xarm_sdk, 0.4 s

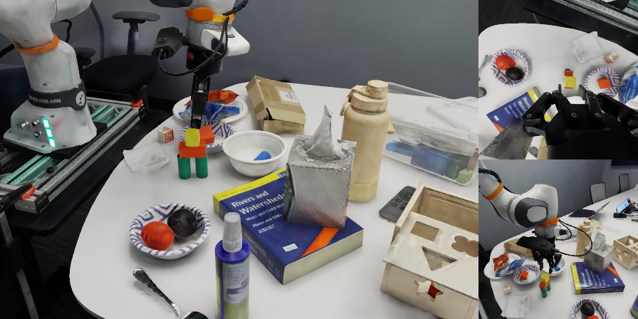R 353 -13 153, -16 -7 -98, -33 95 -1, 47. Camera 689 -820 577, -24 82 -52, 96 28 0
arm.set_servo_cartesian([352.9, -12.9, 153.5, -179.3, -10.1, -161.1])
arm.set_gripper_position(456)

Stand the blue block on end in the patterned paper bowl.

arm.set_servo_cartesian([373.8, -0.4, 163.9, -181.3, -0.4, -143.1])
arm.set_gripper_position(458)
